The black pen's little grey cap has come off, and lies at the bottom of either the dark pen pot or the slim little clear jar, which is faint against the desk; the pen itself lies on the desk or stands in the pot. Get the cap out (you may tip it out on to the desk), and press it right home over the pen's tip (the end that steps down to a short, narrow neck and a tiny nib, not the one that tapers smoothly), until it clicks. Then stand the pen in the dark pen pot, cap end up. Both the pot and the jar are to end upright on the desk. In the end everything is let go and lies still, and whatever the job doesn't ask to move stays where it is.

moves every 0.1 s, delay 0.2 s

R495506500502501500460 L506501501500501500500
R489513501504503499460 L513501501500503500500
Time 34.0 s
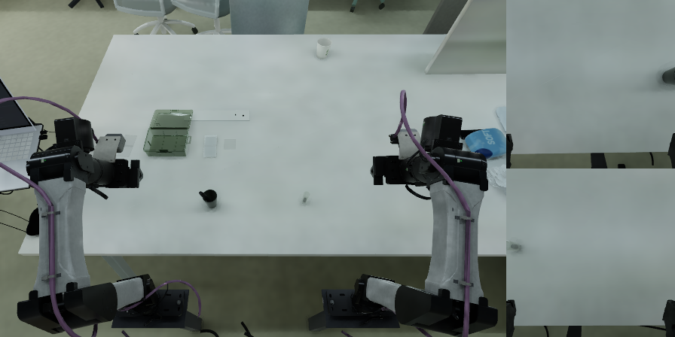C558 R589654344501587550600498500081 L415657344502590544600498500090

R481522501507505499476 L524502502500505500500
R477524503511508498500 L531504503500505500500
R480520506513510499500 L530503503500504500500
R482518510515512499500 L530502503501503501500
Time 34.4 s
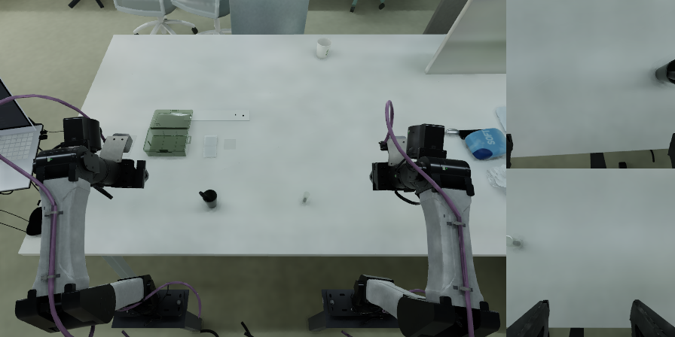C558 R582662343502586550600498501048 L421658344505590543600498493090

R482518513517514499500 L531501504502503501500
R481520513517514499500 L532502505502503501500
R481520513517515499500 L533502505502503501500
R482518514518516499500 L532502506501502501500
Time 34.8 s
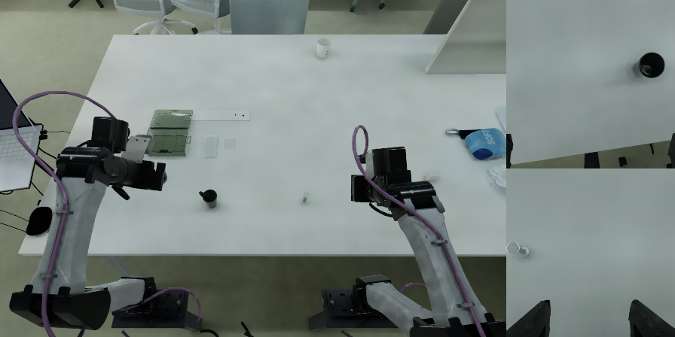C558 R572675343507581558600494496048 L435659344509590542598498482090

R483517514518516500500 L532504507501502500500
R483517513519516500500 L532505508500502500500
R483518513519516501500 L533503509501503500500
R482518513519515501500 L533502509502503501500
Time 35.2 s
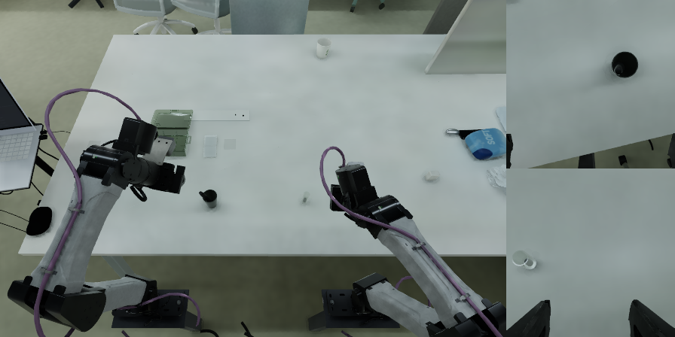C558 R564685344514574566599492488048 L447661344512591540597498475090

R481520512518516501500 L535500510502503500500
R480519512519516501500 L536497511503503500500
R480518512519515501500 L535496512504503500500
R480519511519515501500 L535496511504504500500
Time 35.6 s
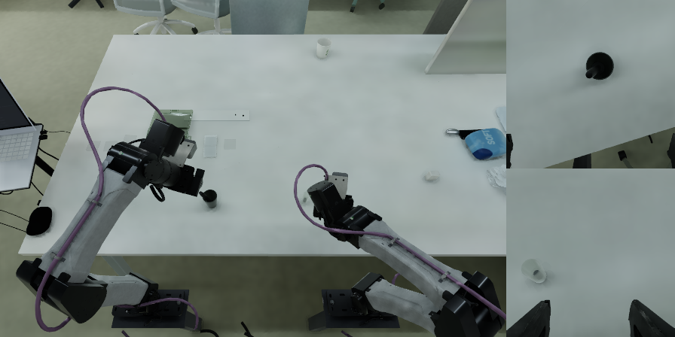C558 R557695346521567572598491480048 L457663344513592537595499469090

R480519510520515502500 L536497510503504500500
R479519509520514502500 L535497511503504499500
R482517508519513502500 L533497510503503499500
R485512508517512502500 L528497509503502499500
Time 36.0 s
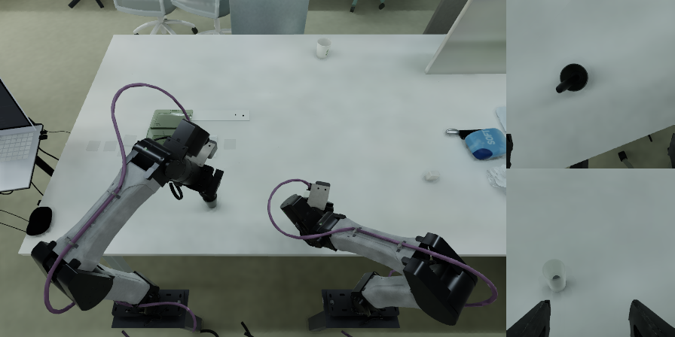C558 R548706347529558577595491471048 L469664345516592536592499461090

R488507507516511503500 L524496508503502499500
R488502507515510503500 L519496508503501499500
R489499507513508503500 L515496508503501500500
R492497506511506502500 L512496507503500500500
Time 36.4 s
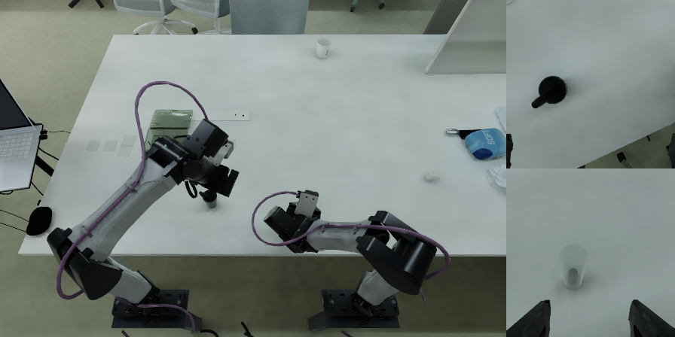C558 R544713348535550579593493463048 L477665346518592536590499457090

R495496505509505501500 L510496506
R496497504508505500500 L509496506
R494498503508505499500 L509496506503500499500
R494500503507504498500 L510496506
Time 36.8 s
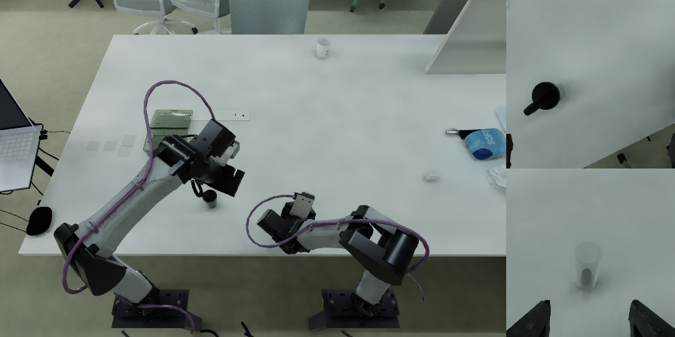C558 R541715349537546581591498459048 L480665346518592536590500455090

R496500502507504497500 L510496506
R499499501506504497500 L510496506502500500500
R500496501505503497500 L507496506
R501495501504502497500 L504496505
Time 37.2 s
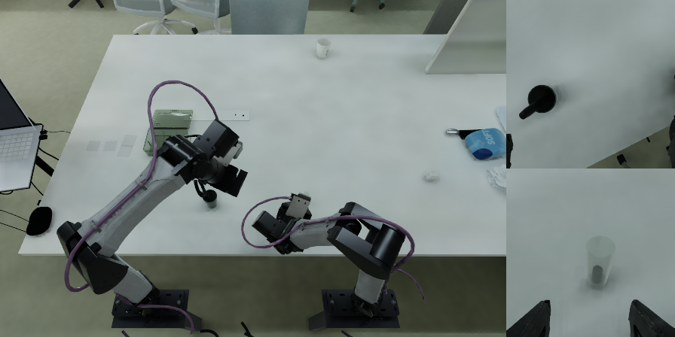C558 R539717350538544581591499457048 L482665347519591536589499454090

R502494501504502497500 L502497504
R503494500504502496500 L502497503
R503495500503502496500 L502497503
R503495500503501496500 L502497503
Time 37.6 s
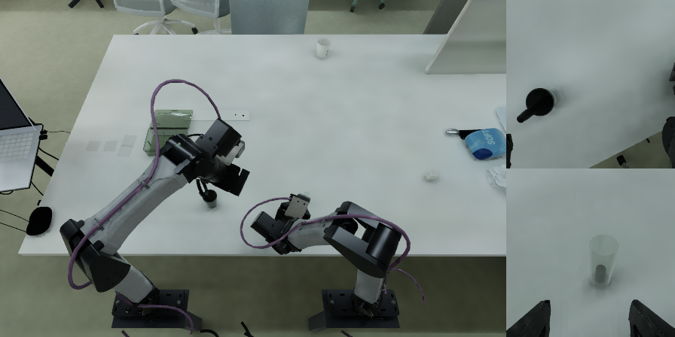C558 R538717350539543582590501457048 L483665347519591536589500454090

R502496500502501496500 L501498503
R502498500501501497500 L501499502
hold
hold
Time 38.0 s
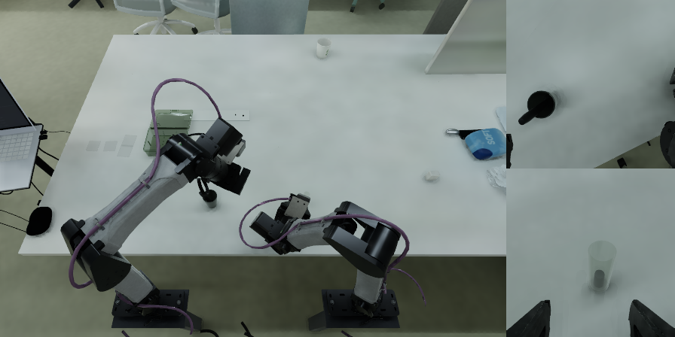C558 R539716350541540582590500456048 L483664348518591537589500455090

hold
hold
hold
R502503502502500500500
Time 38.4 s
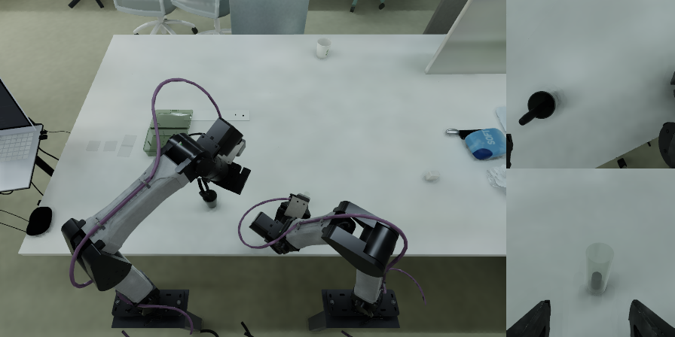C558 R539716350542539582589499455048 L483664348518591538589500455090

R504506505504500499500
R510513511509499496500
R516518515512499494500
R517516521513500494500
R512507527513500498500
R505496531511499502500
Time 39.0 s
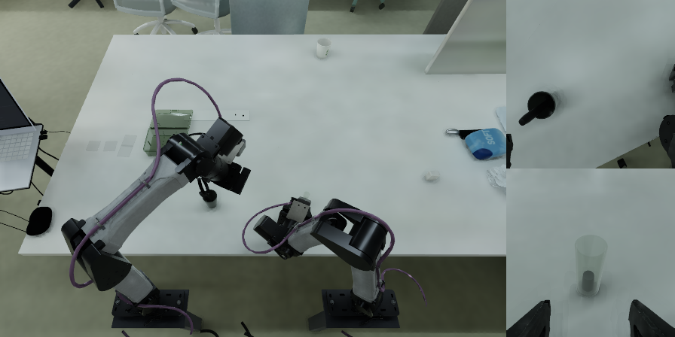C558 R545724353544530585589493456048 L483664348518591538589500455090

R503491530509499504500
R501489524506498504500
R500493518504497503500
R497497511502496503500
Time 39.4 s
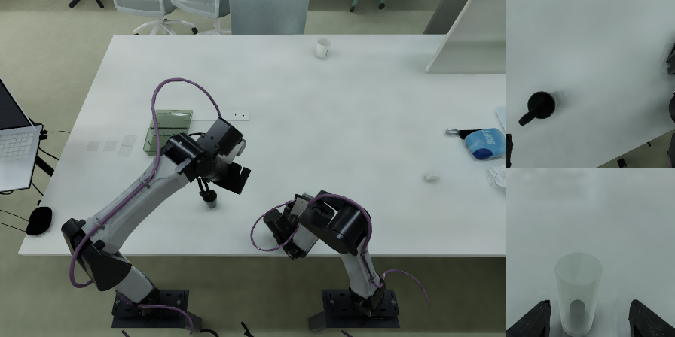C558 R548724360546523586588496453048 L483664348518591538589500455090

R496500507500496502500
R496501504499496502465
R497501503499496502465
R497501503499496503481
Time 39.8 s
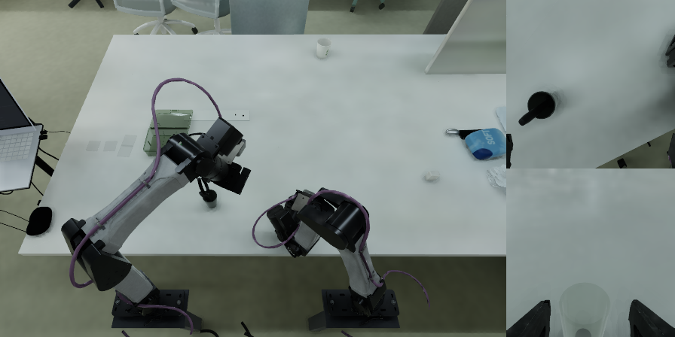C558 R548722362546521586588497453031 L483664348518591538589500455090

R497501503499497503491
R498501502499497502491
R499501501500498502491
R497496500
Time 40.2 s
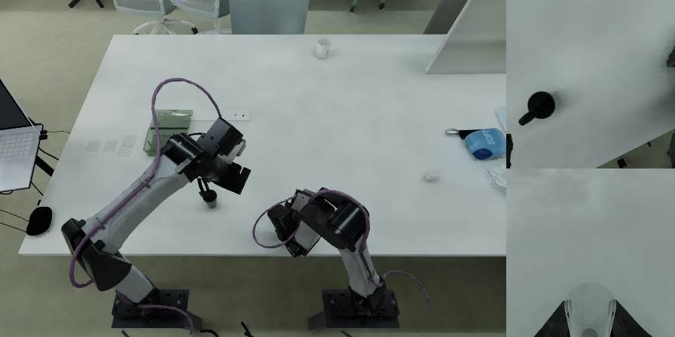C558 R548723363544522587589498455022 L483664348518591538589500455090

R495490499499499501490
R482484496496498501490
R470477493494498502490
R468478493495499503490
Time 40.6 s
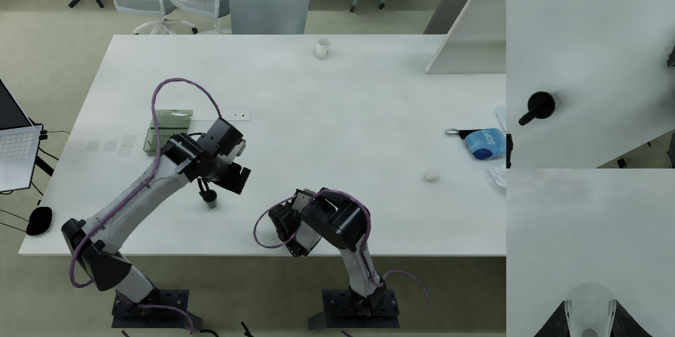C558 R547722362543524587590497456022 L483664348518591538589500455090

R470483490494500502490
R480493487492501500490
R482495487492501499490
R483491488494501500490
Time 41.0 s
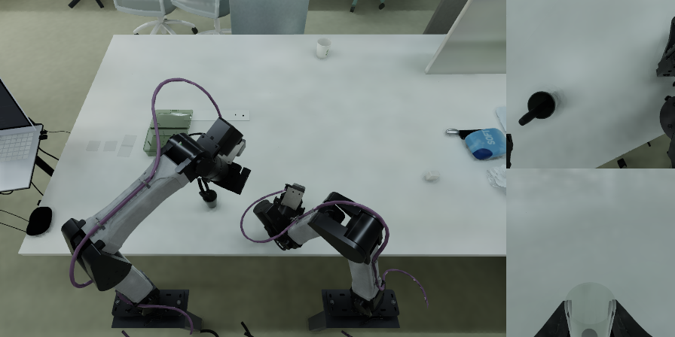C558 R535716362539530587591500459022 L483664348518591538589500455090

R486489491496501500490
R492489493
R494489494
R494489495500501500490
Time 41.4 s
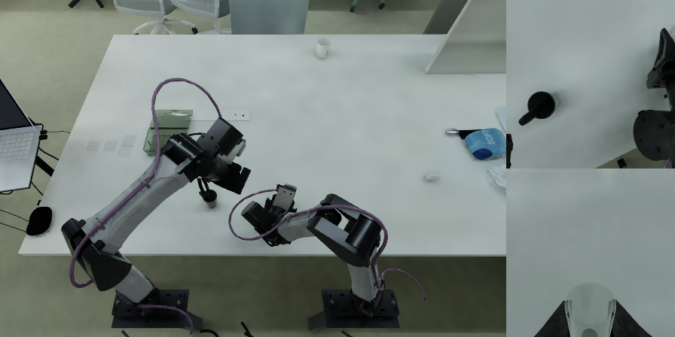C558 R529716360538536586592498460022 L483664348518591538589500455090

R490487496500501501490
R489487496
R489487496500501502490
R491489495
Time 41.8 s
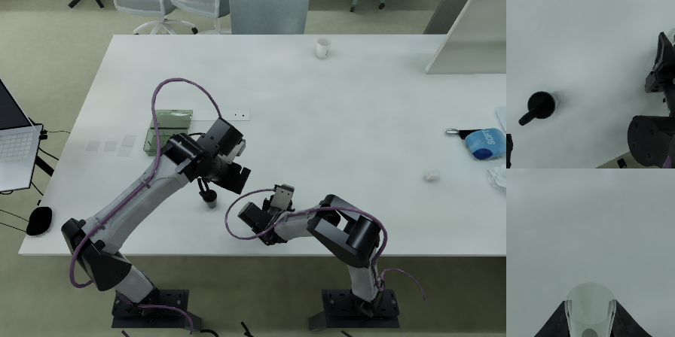C558 R527714359538538585592498460022 L483664348518591538589500455090

R495491496492492481490
R497492497485484461490
R499493498479476444490
R498492499477472436490
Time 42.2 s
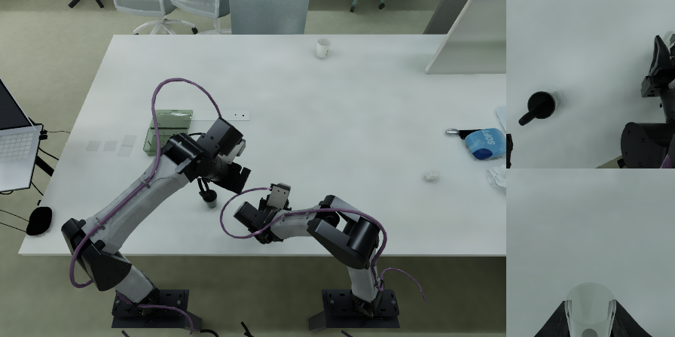C558 R525714358537539584593486466022 L483664348518591538589500455090

R498491499475470432490
R498491499475470431490
R498491499474470430490
R498491499474469430490
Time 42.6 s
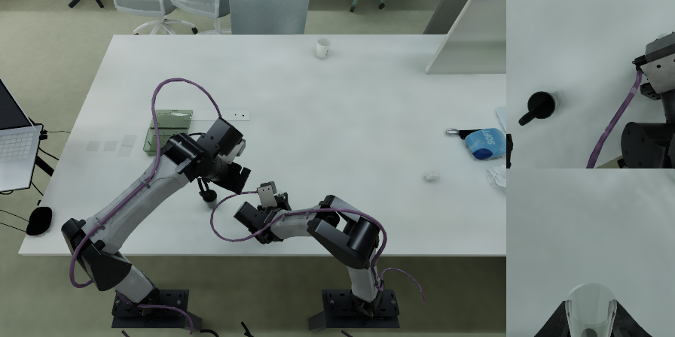C558 R526714358537540584565424507022 L483664348518591538589500455090

R497491499474469429490
R497491500474469429490
R497491500474469429490
R497491500474469429490
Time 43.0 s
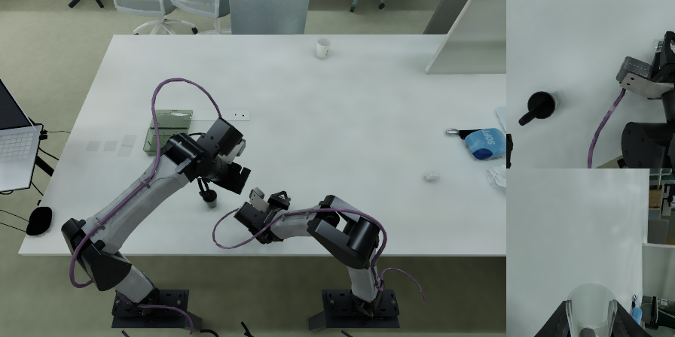C558 R526714358538540584499410543022 L483664348518591538589500455090

R497491500474469429490
R497491500474469429490
R497491500474469429490
R496491500474468429490
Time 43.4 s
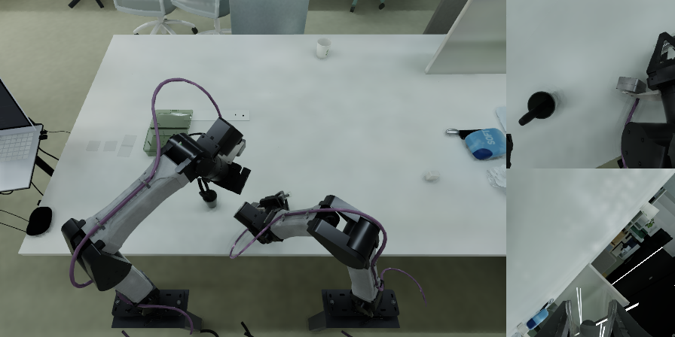C558 R527714358538540584434448555022 L483664348518591538589500455090

R496491500481477448490
R496491500489486467490
R497491500495493482490
R497491499498496490490
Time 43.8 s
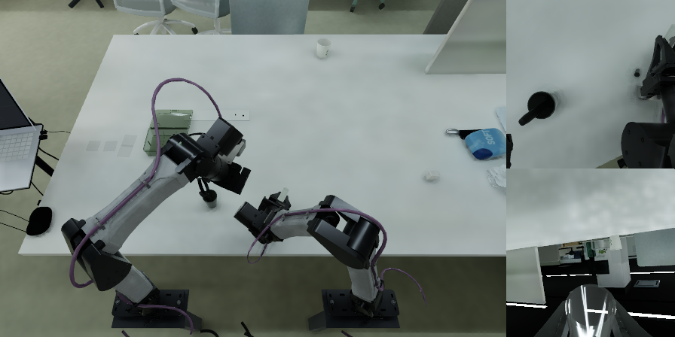C558 R526713358538540584410494543022 L483664348518591538589500455090

R498492499500498493490
R498492499500499495490
R499493499501499497490
R501494499
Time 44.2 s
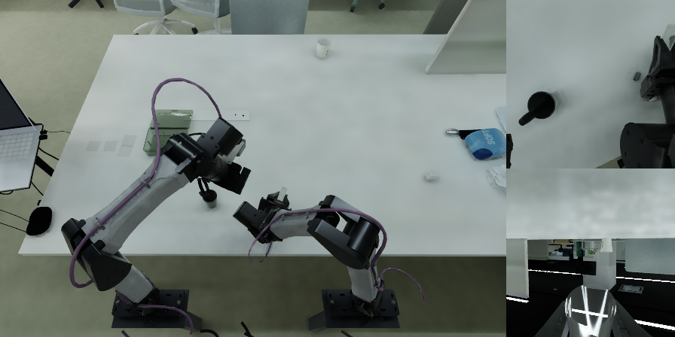C558 R525713358537540584409500541022 L483664348518591538589500455090

R502495499
R502496500
R502496500
R502497500
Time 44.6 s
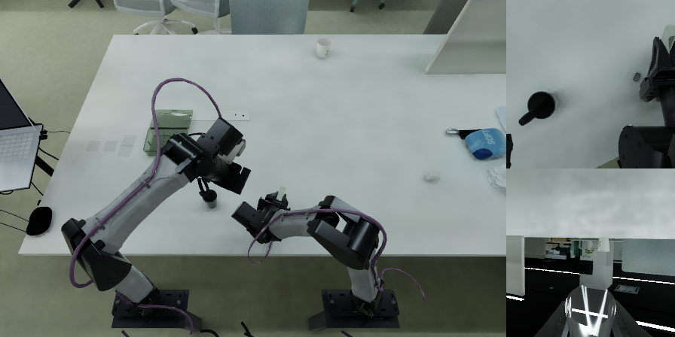C558 R525712358537539584408502540022 L483664348518591538589500455090

R501498500
hold
hold
R502501499
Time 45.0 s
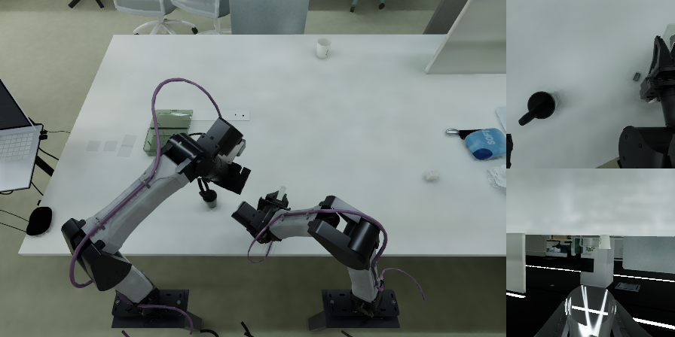C558 R525711358538538584409501540022 L483664348518591538589500455090

hold
hold
hold
hold
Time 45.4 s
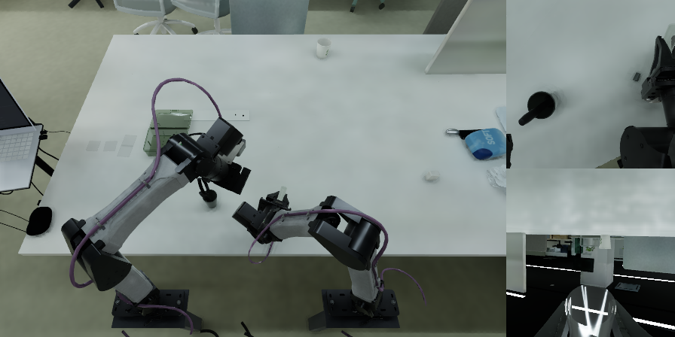C558 R526711358538538584409502540022 L483664348518591538589500455090

R499500500503503507490 L499501500500500500460
R499500500505506513490 L498502500500500500460
R499500500507508519490 L498502500500500500460
R499500501508509521490 L497503500499500500479
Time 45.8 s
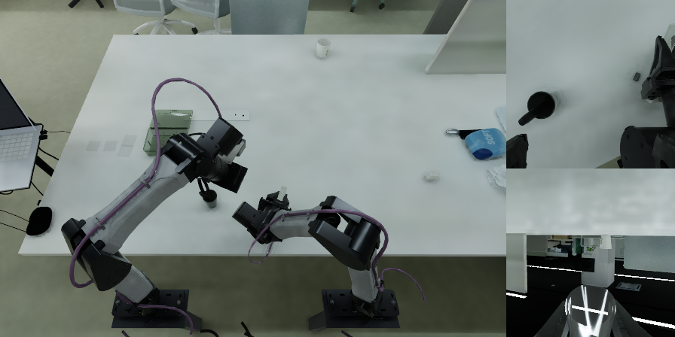C558 R526711358538538584410495543022 L483664348519591538589500455047

R499500501509510523490 L496504500499500500489
R499500501509510524490 L495505500
R499500501515516537490 L492509500498500500500
R499500500520522550490 L487514500497500500500
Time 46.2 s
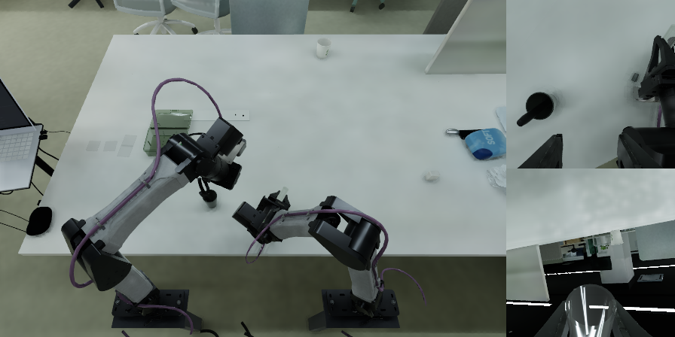C558 R526711358538538584416476549022 L484664348520591537589499455031

R499500500524527561490 L480520501495500499500
R499500501526529567490 L476521501495500498500
R498500501528530569490 L475520501495501497500
R498500501528531571490 L476518501496502496500
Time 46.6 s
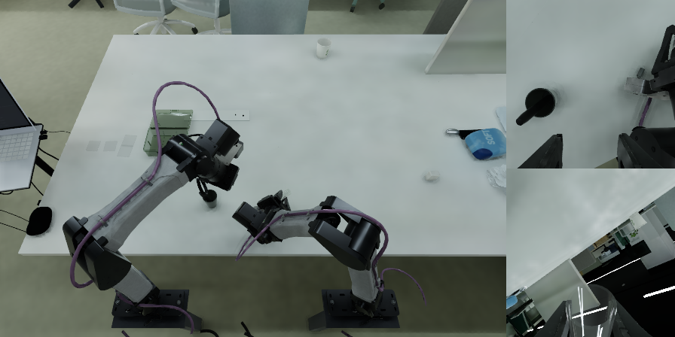C558 R526712358538538584450432554022 L479671349518593532590498456031

R498499501529531572490 L477519501496502496500
R498499502529531573490 L477520500495502496500
R497499502529531573490 L477521500495502496500
R497499502530532573490 L477521500495503496500
